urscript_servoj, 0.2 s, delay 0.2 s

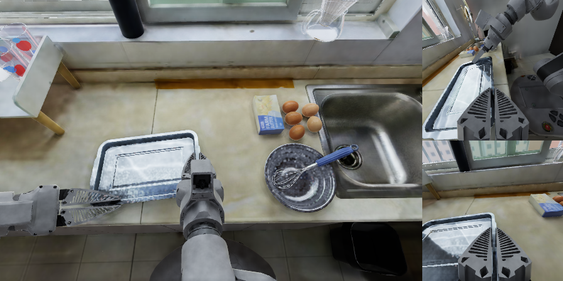R joints -50 -10 -43 -120 45 -41 -62, 534 38 43, 82 9 -57, 5 -100 -9, 10. L joints 54 65 13 -78 -29 -30 -72, 417 245 39, 17 -83 -53, -97 -5 -23, 8. Base. Camera 322 4 560, 46 -1 -89, -2 -100 0
servoj([-0.8714, -0.1832, -0.7508, -2.0999, 0.7769, -0.7089, -1.0884]) # right
rq_move(234) # right
servoj([0.9371, 1.1276, 0.2288, -1.3538, -0.5104, -0.5193, -1.2610]) # left
rq_move(237) # left
set_base([0.000, 0.000, 0.0000])

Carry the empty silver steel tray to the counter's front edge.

servoj([-0.9412, -0.1098, -0.7321, -2.0403, 0.6412, -0.6794, -1.0056]) # right
rq_move(255) # right
servoj([0.8161, 1.0900, 0.3388, -1.2107, -0.4971, -0.6158, -1.3077]) # left
rq_move(255) # left
set_base([0.000, 0.000, 0.0001])
